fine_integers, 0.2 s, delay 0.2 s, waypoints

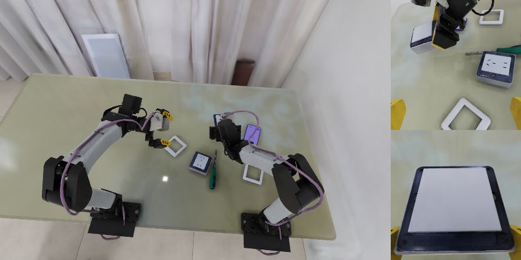R 391 -119 93, 80 9 -59, 13 -99 3, 86. L 294 114 194, 15 -85 -50, -98 -6 -20, 94. Camera -104 -5 914, 50 2 -87, 8 -100 3
39086,-11903,9278,-27622,-2053,-14036,8575,29425,11401,19434,16097,-16891,11197,9355

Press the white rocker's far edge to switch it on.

39858,-14092,4233,-27705,409,-15614,4511,29517,11396,19257,16220,-16970,11159,9413
